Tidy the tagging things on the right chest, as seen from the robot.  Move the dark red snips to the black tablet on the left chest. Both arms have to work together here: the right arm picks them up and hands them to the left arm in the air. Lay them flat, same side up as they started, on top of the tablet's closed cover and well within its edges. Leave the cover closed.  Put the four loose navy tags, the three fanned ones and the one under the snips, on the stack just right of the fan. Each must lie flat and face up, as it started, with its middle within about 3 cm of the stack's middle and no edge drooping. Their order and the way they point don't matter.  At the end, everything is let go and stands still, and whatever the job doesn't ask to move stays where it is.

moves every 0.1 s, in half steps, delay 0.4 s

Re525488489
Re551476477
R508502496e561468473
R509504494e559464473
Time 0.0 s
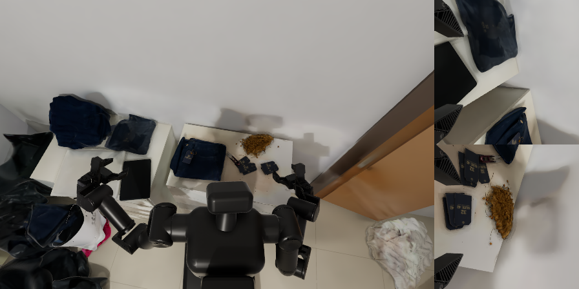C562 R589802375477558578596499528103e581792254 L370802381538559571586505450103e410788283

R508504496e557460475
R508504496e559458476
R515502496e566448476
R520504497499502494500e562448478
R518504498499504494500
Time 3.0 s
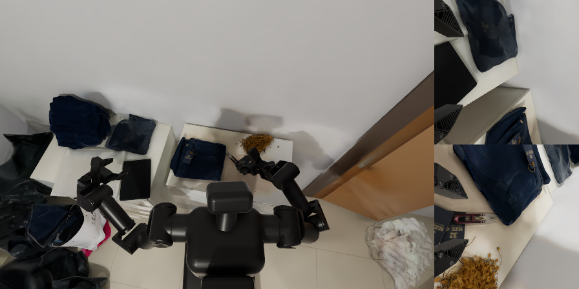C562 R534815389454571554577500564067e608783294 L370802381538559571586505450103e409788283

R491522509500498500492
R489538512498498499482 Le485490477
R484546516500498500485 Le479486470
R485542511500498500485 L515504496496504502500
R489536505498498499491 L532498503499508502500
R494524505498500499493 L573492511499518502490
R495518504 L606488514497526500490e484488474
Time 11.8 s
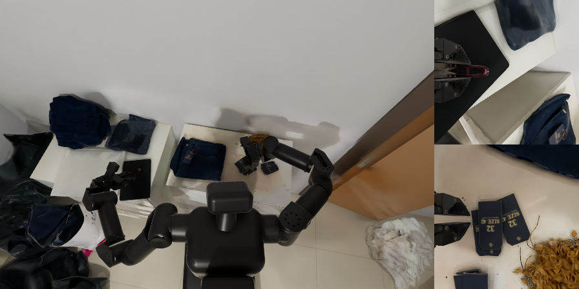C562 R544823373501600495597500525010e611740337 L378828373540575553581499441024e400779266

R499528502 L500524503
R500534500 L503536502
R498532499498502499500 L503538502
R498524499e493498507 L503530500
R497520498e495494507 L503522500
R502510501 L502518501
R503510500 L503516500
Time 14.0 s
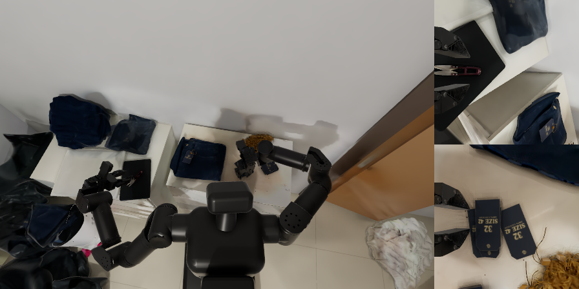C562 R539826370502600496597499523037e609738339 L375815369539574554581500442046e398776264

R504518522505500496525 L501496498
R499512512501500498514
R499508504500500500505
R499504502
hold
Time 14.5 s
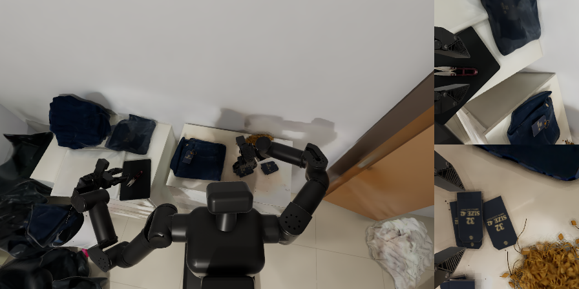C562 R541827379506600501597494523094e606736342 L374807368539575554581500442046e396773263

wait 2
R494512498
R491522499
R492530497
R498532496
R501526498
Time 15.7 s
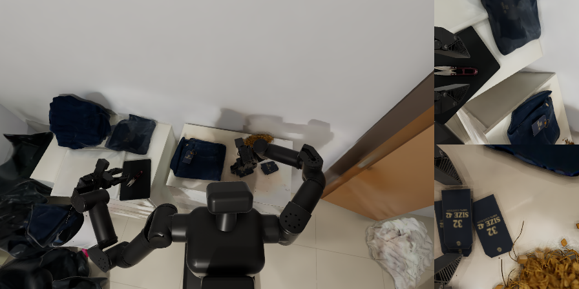C562 R540835380506600502597494523104e603739343 L374807368539575554581500441046e396773263

R506506502499502509500
R503508502497500510500
R501502498498500506495
R500496500500502500495
R498494499500500500489
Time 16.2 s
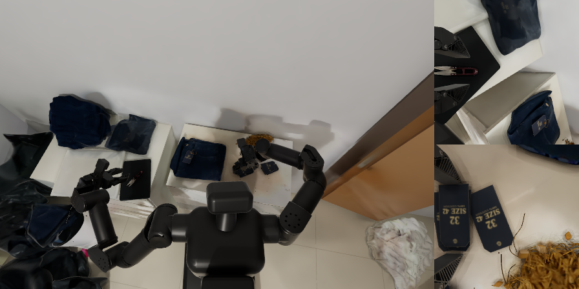C562 R543837381504600500597496523104e604740342 L374807368539575554581500441046e396773263

R497494498500500500490
R498496499500500500487
R498500499500500500490
R500496497499500502492
R500490497499500502493
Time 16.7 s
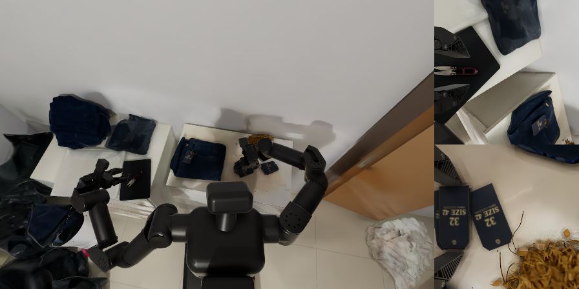C562 R543837381501600500597500523099e606739341 L374807368539575554581500441046e396773263

R500474497500500500493
R500462500
R499462504
R499468504
R500482503
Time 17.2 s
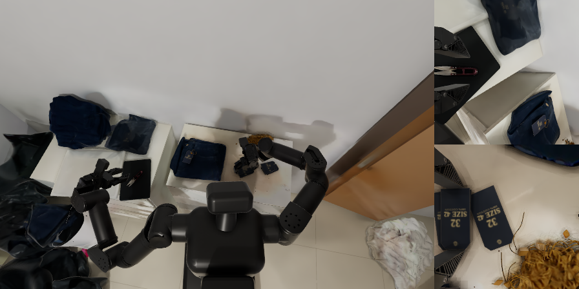C562 R543835380500600499597500523095e606739341 L374807368539575554581500441046e396773263

R500492503
hold
hold
R515494503
R531490505
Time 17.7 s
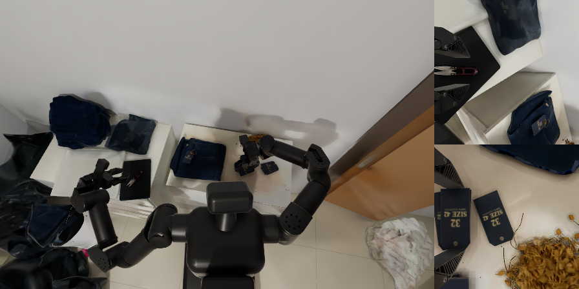C562 R543829380500600500597500523095e608736341 L374807368539575554581500441046e396773263

R571488511
R602488516
R624492520
R624496520
R609500516e529506469
R591500514e520510475
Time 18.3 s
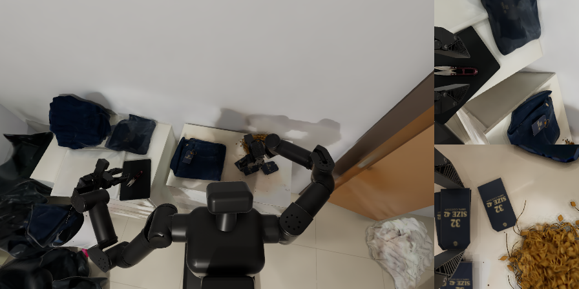C562 R553827381500600499597500524095e612734338 L374807368539575554581500441046e396773263

R550518506
R525530503
R504528498
R500518497
R497508500499500502514
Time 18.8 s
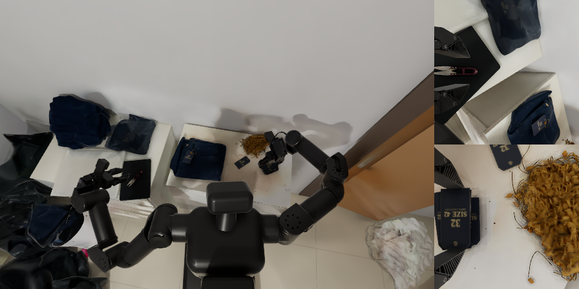C562 R579827385500600500597499524095e620733330 L374807368539575554581500441046e396773263

R499504502500500500510
R499500502500500500508
hold
R497484500
R494468501
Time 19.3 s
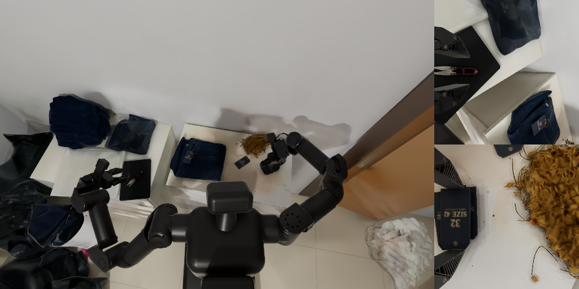C562 R581831385500600500597500523097e620735329 L374807368539575554581500441046e396773263

R453470513501488498500
R413482521501476498500
R376494525499468502500
R373498527500468500500
R378500526500470500500
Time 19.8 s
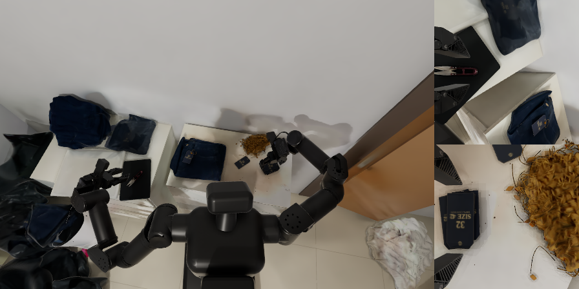C562 R580828386500600499597500524103e618734331 L374807368539575554581500441046e396773263

R388500523500472500500
R414506520500478500500
R431510514502482501500
R465516507500492500500
R486520500
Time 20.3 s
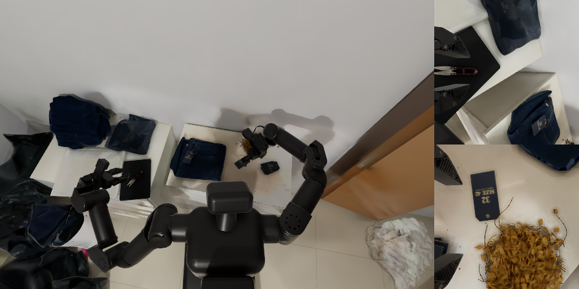C562 R551826391500600499588500548103e602735345 L374807368539575554581500441046e396773263

R500514500
R498506499e499492502
Re502490501
hold
hold
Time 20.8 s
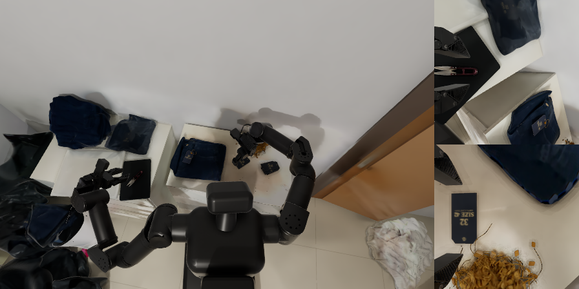C562 R540829394500600500583500557103e590736350 L374807368539575554581500441046e396773263

hold
R497510498
R495520497
R499528494
R501530496
R501526498
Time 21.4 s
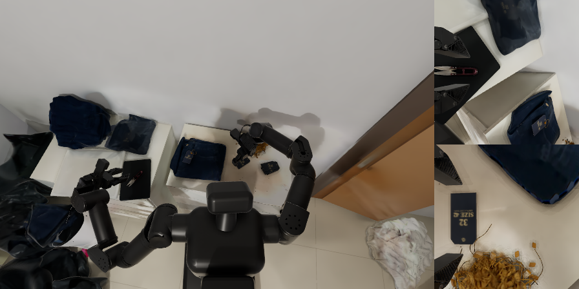C562 R540830394500600499583500556103e590736350 L374807368539575554581500441046e396773263

R501522498
R501518498e499494502
R501516498e499492502
R503502502501498498494
R503494502503500500494
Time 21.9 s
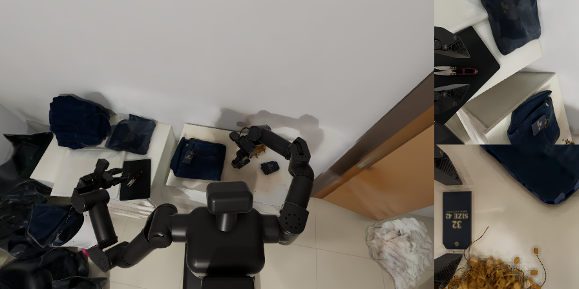C562 R539835394500600499582500557103e589738350 L374807368539575554581500441046e396773263

R503492502503500500486
R504492501500500500488
R503496500500500500487
R503500500498500499491
R502496497498500499493e499486502
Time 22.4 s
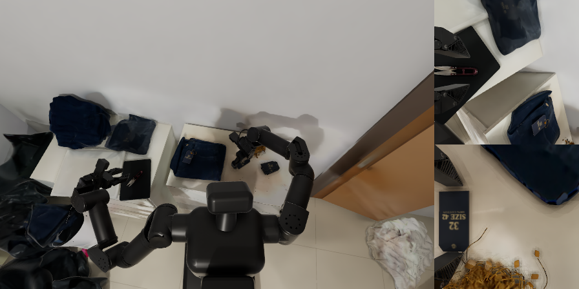C562 R539837394500600500582500557100e589737351 L374807368539575554581500441046e396773263

R502490497500500500493
R504476501500500500493
R505462503
R504464505
R504470505
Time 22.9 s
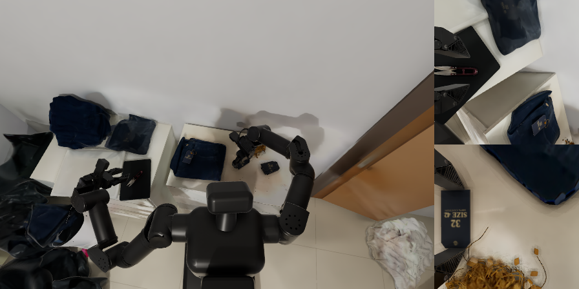C562 R539835393500600500582500557092e589735351 L374807368539575554581500441046e396773263

R505484503
R505494503
R504500501
hold
hold
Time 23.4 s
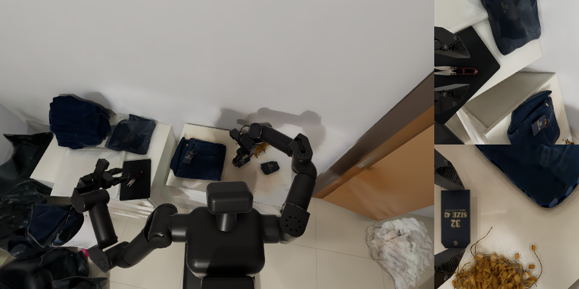C562 R539828393500600500582500557092e591731351 L374807368539575554581500441046e396773263

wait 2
R517494497500502500490
R535488493500504500490
R575480485500510500490
R607478478500514500490
R630486477500516500490
R632496474500516500490
R614500476500514500490
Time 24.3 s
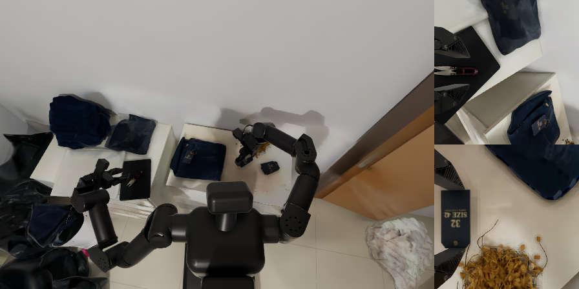C562 R545826392500600500583500555092e596730348 L374807368539575554581500441046e396773263

R595502477500512500490
R558516485500508500490
R531530491
R507528493
R501520496
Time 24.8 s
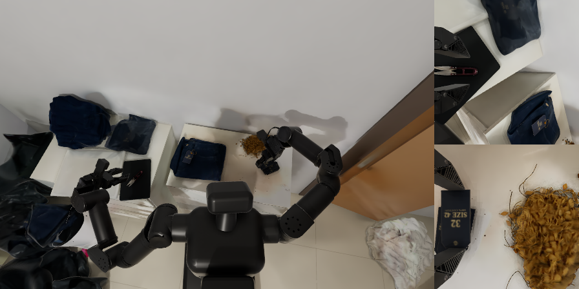C562 R575824387501600500590499544092e615729336 L374807368539575554581500441046e396773263

R496510499500502503514
R497504500500500503512
R500498500500500500510e499486502
R498498499500500500505e498484503
R497484500
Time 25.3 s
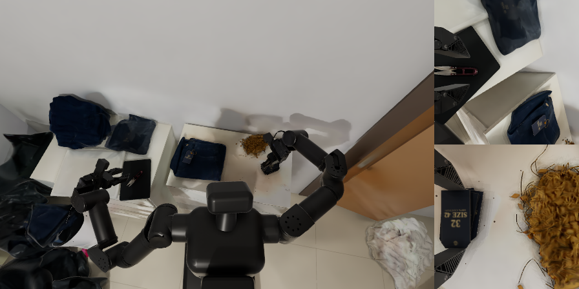C562 R581829385501600500591499542092e619730332 L374807368539575554581500441046e396773263

R497472500
R502448497
R506428492
R507430490
R507442490
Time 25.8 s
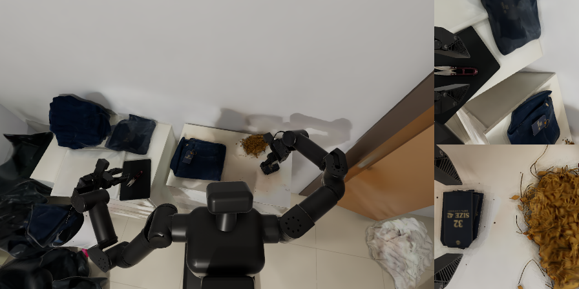C562 R581827385500600500591500542103e619728331 L374807368539575554581500441046e396773263

R507462490
R505476496
R502490497e500482500
R501496498e499486502
hold
